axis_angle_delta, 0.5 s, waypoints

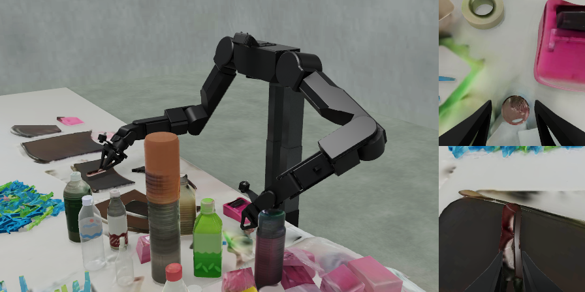R 645 -355 45, 72 19 -67, 25 -97 0, 21. L 395 315 32, 21 -55 -81, -94 -33 -1, 50. Base. Camera 1196 1435 800, -49 -80 -34, -85 53 0

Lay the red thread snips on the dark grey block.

right position: 0.0 -0.1 -1.3; rotation: -0.16 0.16 -0.97 0.2; gripper: 1.0
left position: 0.0 0.0 -1.3; rotation: 0.19 0.48 0.85 0.2; gripper: 5.2
